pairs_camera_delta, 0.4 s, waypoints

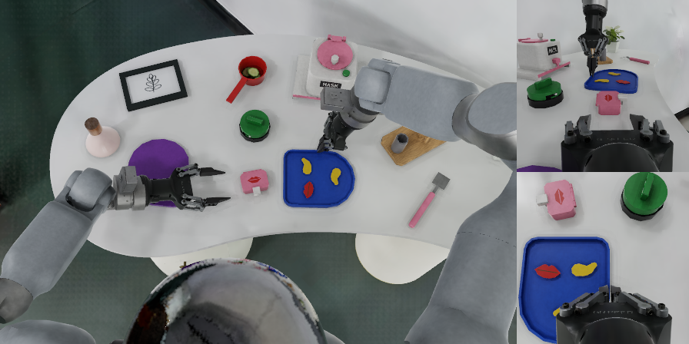R 145 -53 1247, -29 37 88, 2 -92 39, 4. L -79 31 1199, 93 -6 37, 21 90 -38, 63. Camera 1143, 0 -39 -92

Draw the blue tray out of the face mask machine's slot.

R: position x=+0 y=+0 z=+1 rotation rx=+0.0 ry=-0.2 rz=-0.4 grip=+16 | L: position x=+23 y=+0 z=+12 rotation rx=+0.0 ry=-0.3 rz=+0.7 grip=+1
